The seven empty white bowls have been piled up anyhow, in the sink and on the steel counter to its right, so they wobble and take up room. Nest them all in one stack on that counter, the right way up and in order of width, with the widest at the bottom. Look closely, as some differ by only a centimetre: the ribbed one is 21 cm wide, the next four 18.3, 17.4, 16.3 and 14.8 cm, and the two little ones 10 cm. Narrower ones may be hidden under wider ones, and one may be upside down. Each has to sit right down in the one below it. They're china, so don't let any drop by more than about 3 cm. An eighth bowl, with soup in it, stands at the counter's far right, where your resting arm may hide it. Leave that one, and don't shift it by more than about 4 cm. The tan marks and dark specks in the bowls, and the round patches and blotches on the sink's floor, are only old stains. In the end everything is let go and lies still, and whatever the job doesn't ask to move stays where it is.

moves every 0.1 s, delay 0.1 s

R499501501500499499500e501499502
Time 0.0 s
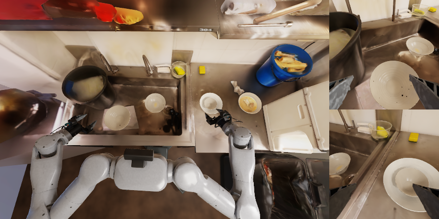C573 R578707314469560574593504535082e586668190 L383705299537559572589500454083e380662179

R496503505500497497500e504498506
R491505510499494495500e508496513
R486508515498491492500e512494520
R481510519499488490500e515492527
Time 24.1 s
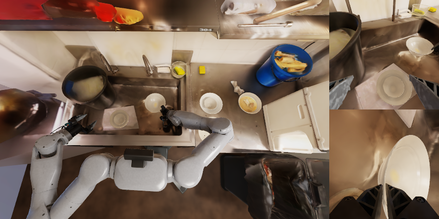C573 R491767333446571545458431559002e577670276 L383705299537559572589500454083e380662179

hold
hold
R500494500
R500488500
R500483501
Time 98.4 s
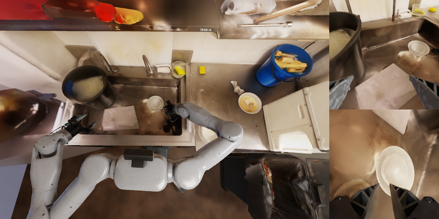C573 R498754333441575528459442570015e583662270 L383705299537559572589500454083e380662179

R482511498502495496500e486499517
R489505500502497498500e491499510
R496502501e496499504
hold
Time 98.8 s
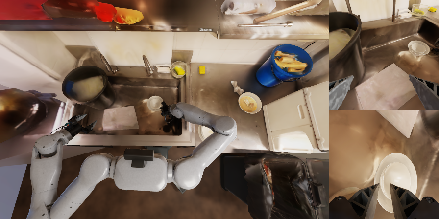C573 R491758333442577527453442566015e578662276 L383705299537559572589500454083e380662179

hold
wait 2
R500506501
R499512501
R499516500
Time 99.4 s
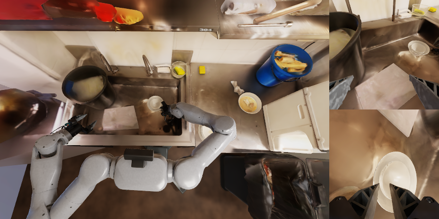C573 R491759334442577528453441565015e577663277 L383705299537559572589500454083e380662179

R499516500
R498515501
R497515501
R497515501
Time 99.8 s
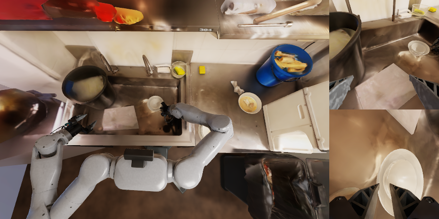C573 R491765335443577528453441565015e575666279 L383705299537559572589500454083e380662179

R497515501
R496515503
R495514505
R496510503
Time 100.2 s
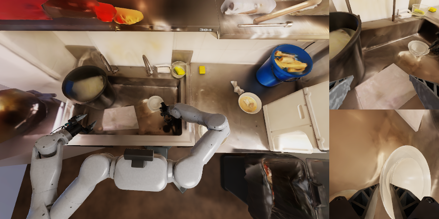C573 R490770336443577528452441565015e572669281 L383705299537559572589500454083e380662179

R497504500
hold
R499500500500500501486
R499500500500500501486
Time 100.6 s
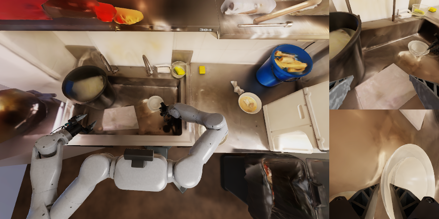C573 R489772337443577527452441565009e570670282 L383705299537559572589500454083e380662179

hold
hold
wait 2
R500494500
R500488500
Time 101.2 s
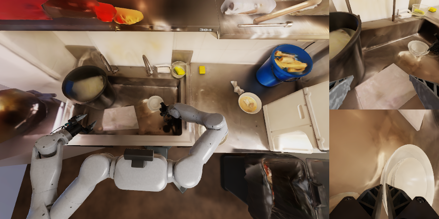C573 R489772337442577527453441566002e571670282 L383705299537559572589500454083e380662179

R500484501
R499487503
R498486503
R499484502
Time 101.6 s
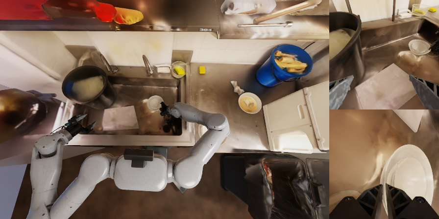C573 R489768336443577527452442566002e572668281 L383705299537559572589500454083e380662179

R498481503
R499481503
R498480503
R499480503
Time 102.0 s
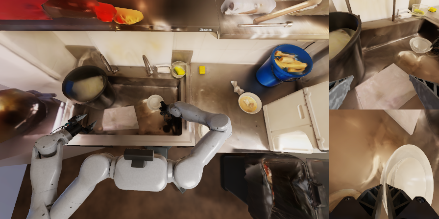C573 R489763336443578526452442566002e574665280 L383705299537559572589500454083e380662179

R499485503
R499486503
R498484502
R498481503
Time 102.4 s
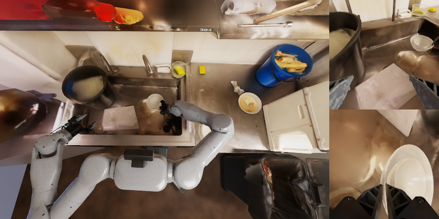C573 R489758336443578527452442566002e575662279 L383705299537559572589500454083e380662179

R499481503
R499481503
R498481503
R498482503
